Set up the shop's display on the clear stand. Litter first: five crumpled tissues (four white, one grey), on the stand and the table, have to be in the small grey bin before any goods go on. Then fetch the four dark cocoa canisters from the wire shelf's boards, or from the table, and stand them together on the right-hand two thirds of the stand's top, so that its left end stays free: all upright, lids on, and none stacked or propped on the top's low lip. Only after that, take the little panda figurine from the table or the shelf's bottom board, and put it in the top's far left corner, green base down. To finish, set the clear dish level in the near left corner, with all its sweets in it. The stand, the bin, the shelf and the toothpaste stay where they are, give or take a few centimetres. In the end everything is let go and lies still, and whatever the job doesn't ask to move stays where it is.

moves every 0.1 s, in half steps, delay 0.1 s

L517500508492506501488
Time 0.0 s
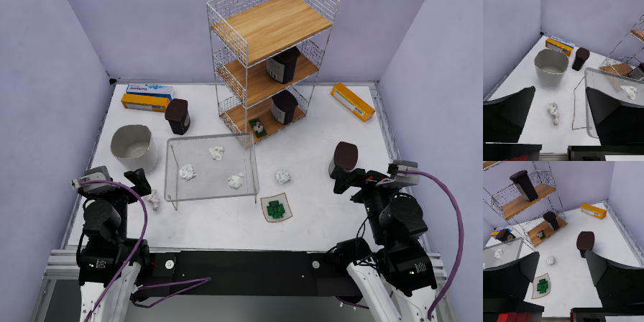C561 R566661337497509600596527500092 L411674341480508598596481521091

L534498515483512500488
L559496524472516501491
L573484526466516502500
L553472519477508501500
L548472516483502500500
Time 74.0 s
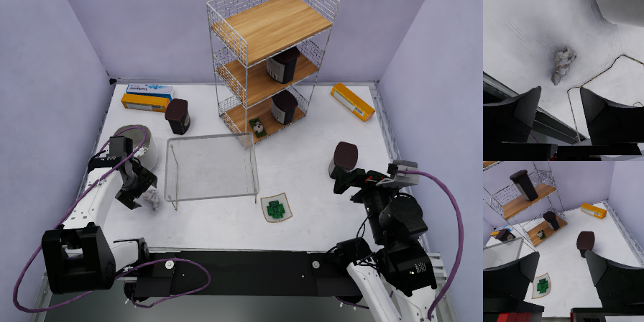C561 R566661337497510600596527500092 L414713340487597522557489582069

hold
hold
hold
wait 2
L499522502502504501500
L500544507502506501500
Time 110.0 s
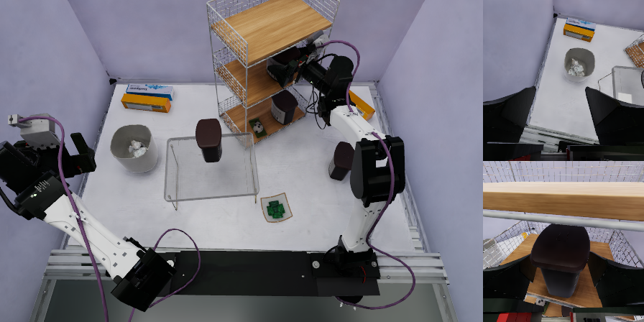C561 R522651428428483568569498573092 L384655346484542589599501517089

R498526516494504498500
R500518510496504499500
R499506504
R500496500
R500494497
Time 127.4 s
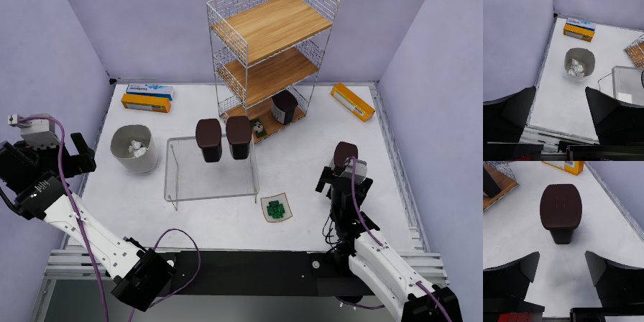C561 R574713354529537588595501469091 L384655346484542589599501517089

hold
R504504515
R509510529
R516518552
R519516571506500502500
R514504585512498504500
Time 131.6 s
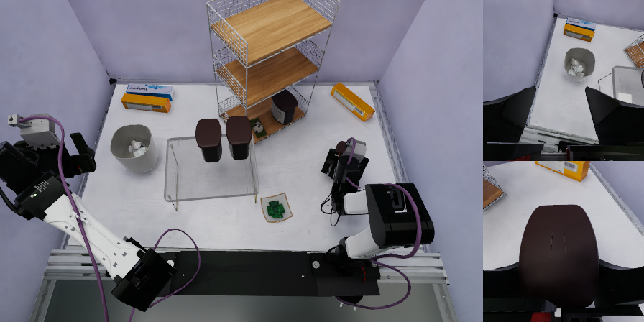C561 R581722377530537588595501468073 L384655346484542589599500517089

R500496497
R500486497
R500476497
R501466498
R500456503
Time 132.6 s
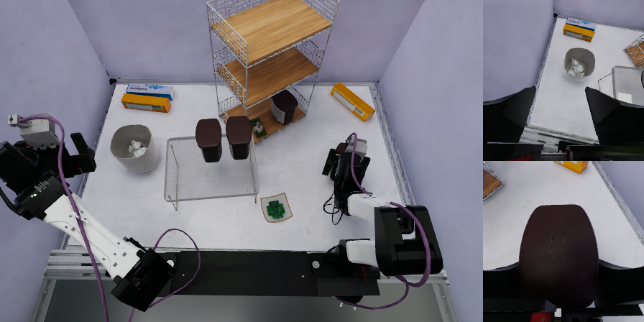C561 R579719373528545585595497470073 L384655346484542589599500517089

R410388501517496500490
R404388491516498502490
R415398484513500502490
R427408481513504502490
R440418480512506504490
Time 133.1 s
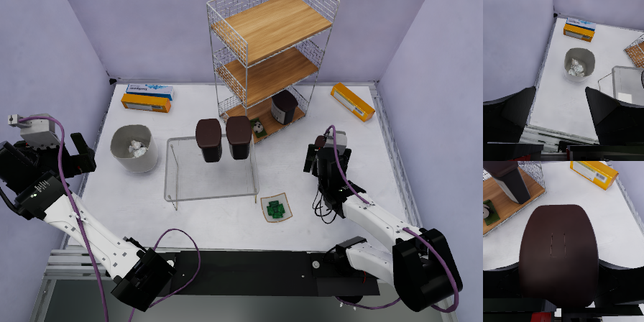C561 R558705370515543589599498484073 L384655346484542589599500517089

R468434489513512502490
R467430488515510504490
R460422487516508505490
R443410483518506506490
R453416493520506510490
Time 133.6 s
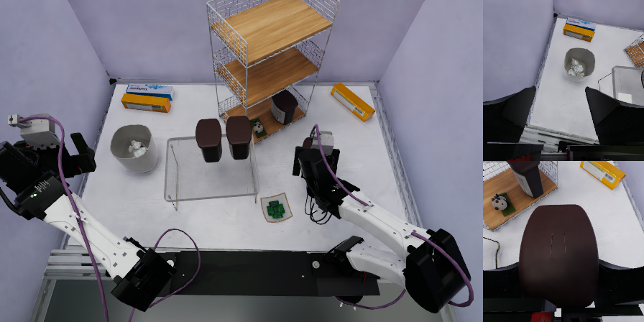C561 R548700365513546588599494489073 L384655346484542589599500517089

R459418492520508510490
R461426486517508508490
R448420476515506506490
R455426487517504508490
R458432486515506506490
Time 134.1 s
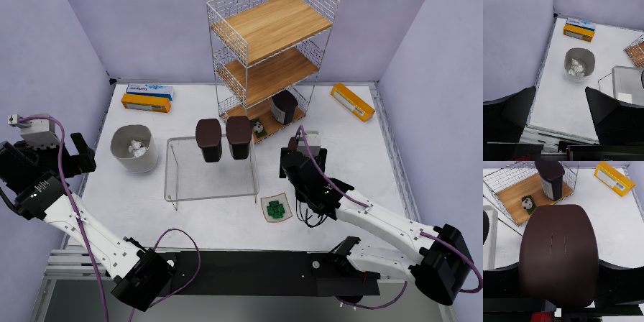C561 R535690360505544590600497497073 L384655346484542589599500517089

R460440483514508505490
R445434474515506504490
R455438484515506506490
R458440483515508506490
R460444483515510506490
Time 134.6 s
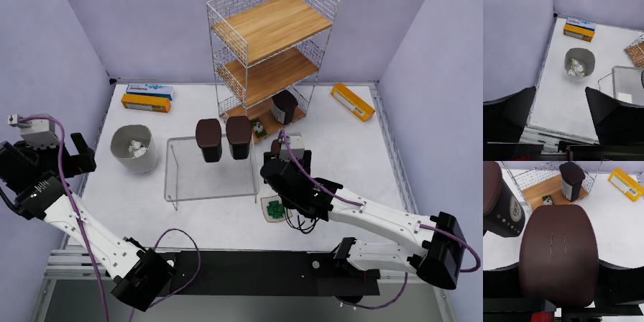C561 R523685354498543590600497504073 L384655346484542589599500517089

R443440476516506505490
R454444481515506506490
R455448484517508508490
R455452487515510506490
R437452481516508505490
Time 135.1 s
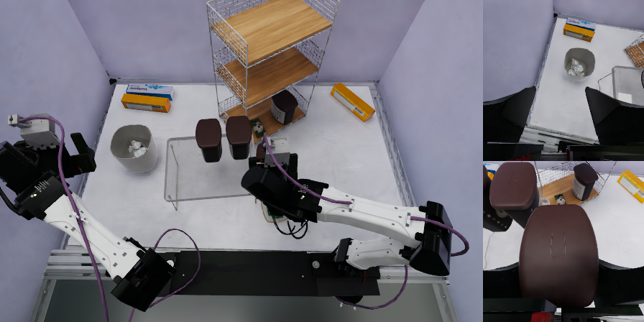C561 R512681348494544590600497508073 L384655346484542589599500517089

R420452480517504508490
R421454486517506508490
R425454494517508508490
R424456501517510508490
R422458502518510509490
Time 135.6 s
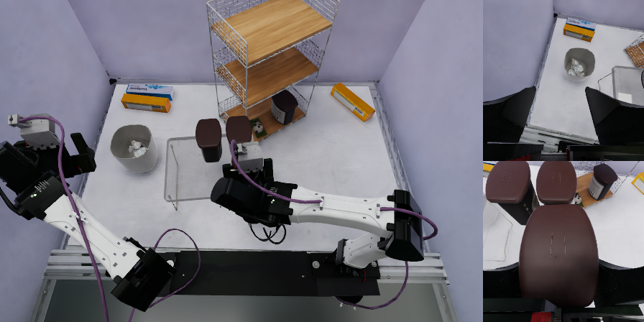C561 R495679343489544589599497513073 L384655346484542589599500517089

R419460502518510509490
R419464505517510508490
R424466508517510508490
R444466508517510508490
R459472515517512508490
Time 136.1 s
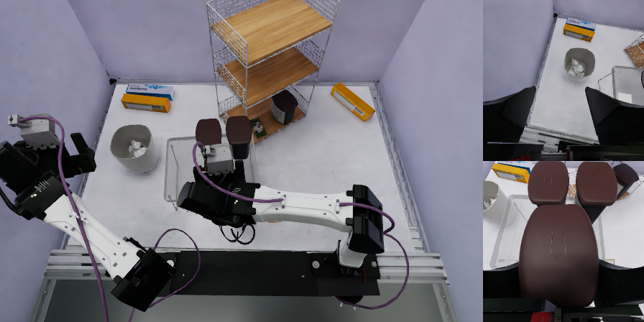C561 R478679342487544589599499515073 L384655346484542589599500517089

R470474517518512506490
R477472521517512508490
R487476525518512506490
R496476529517512508490
R499474532518512509490
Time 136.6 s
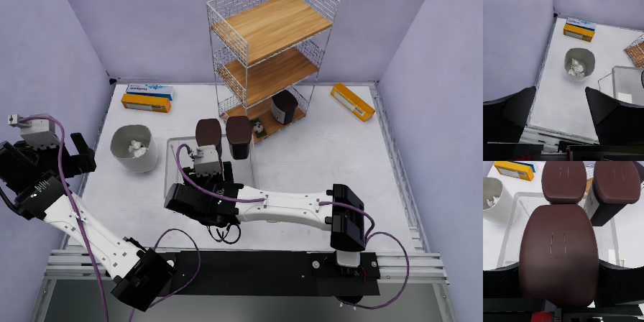C561 R471682342488545588599498515073 L384655346484542589599500517089

R499474534518512509490
R499478534518510509490
R502484531518508506490
R505490531518508503490
R504486528516508502490
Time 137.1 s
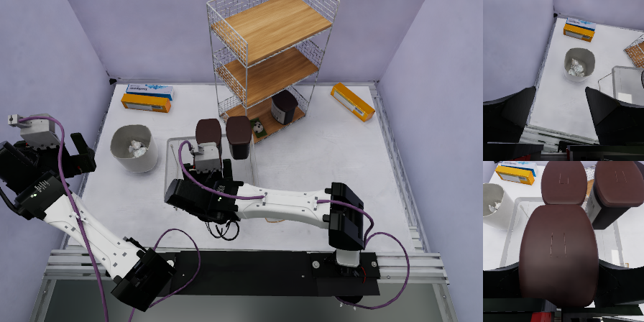C561 R470683345488544589599501513073 L384655346484542589599500517089

R503478522515508504490
R501474518515508504490
R504476515515508504490
R504476515515508504490
R504476515515508504490
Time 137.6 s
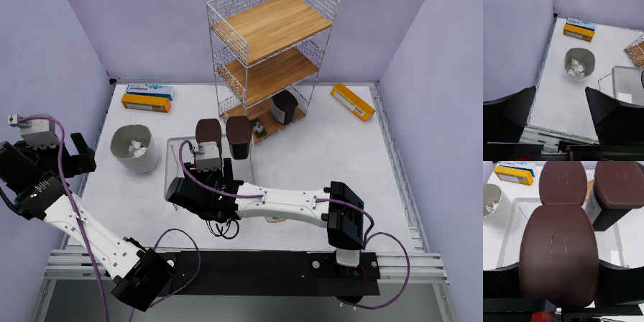C561 R470684347488543589599500513073 L384655346484542589599500517089

R505478514515508504490
R508480513513508502490
R508486509510506500490
R508492506506504499490
R506496502
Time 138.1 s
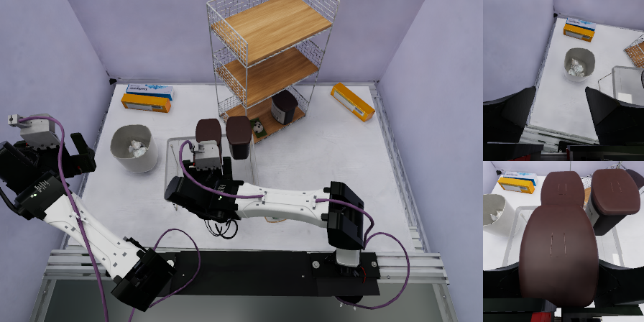C561 R469681348490538592599502511073 L384655346484542589599500517089

R504500501
hold
hold
hold
hold
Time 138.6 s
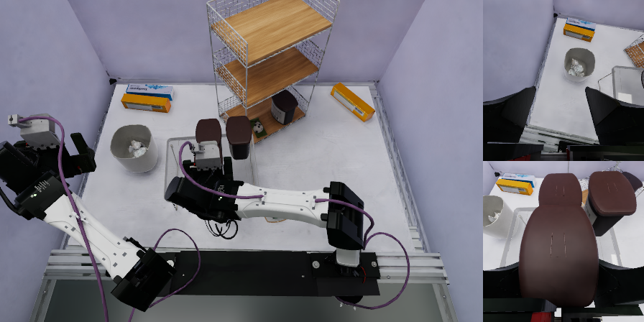C561 R470681349491537592600501510073 L384655346484542589599500517089

hold
R498506499
R497516498
R497516498
R495518496
R494516498
R492516497
R494518498
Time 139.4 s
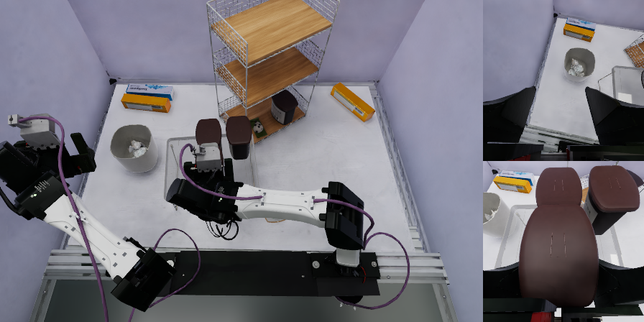C561 R471684349491537592600500510073 L384655346484542589599500517089

R492518497
R491518498
R491516498
R491512498
R492510497
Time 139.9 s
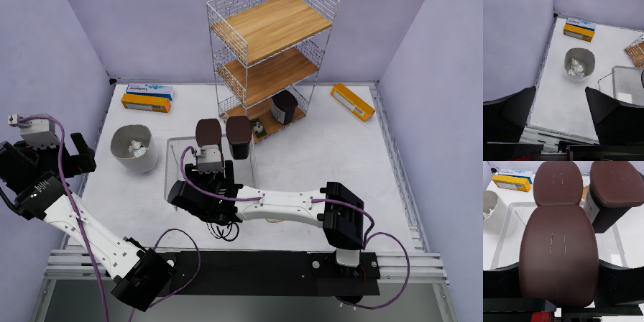C561 R471686349491537592600500510073 L384655346484542589599500517089

R492510497
R494508498
R494508498
R494508498
R495508496500498500514
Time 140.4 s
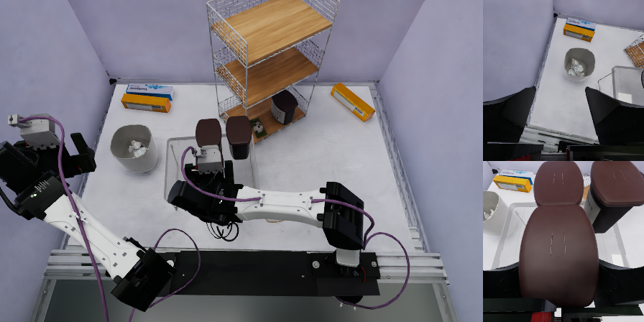C561 R470686349491537592600501510073 L384655346484542589599500517089

R495508496498498499513
R497508498498498499513
R500510497
R501512496496498495500
R501512496496498495500
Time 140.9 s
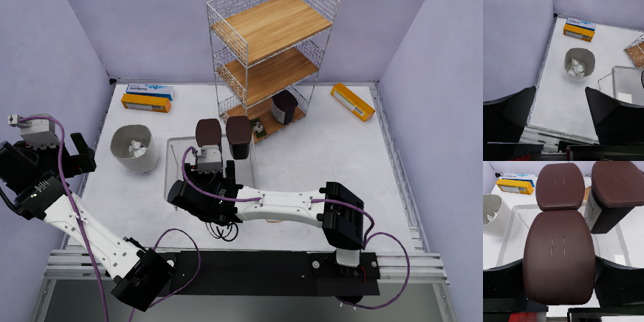C561 R470686349490536593600503509085 L384655346484542589599500517089

R501512496496498495500
R501510496496498495500
R501510496496498495500
R501508496
R501504496
hold
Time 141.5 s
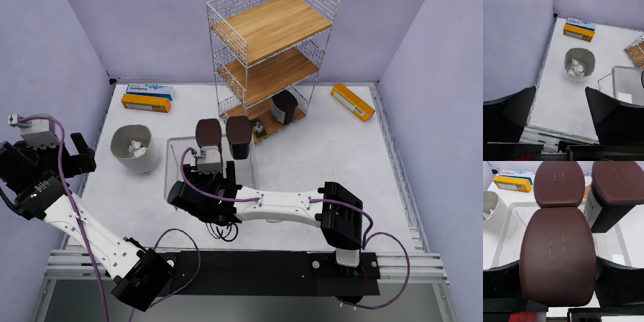C561 R470687349491537593600501509085 L384655346484542589599500517089

R497498498
R497498498
R497496498
R496496499
R497496500
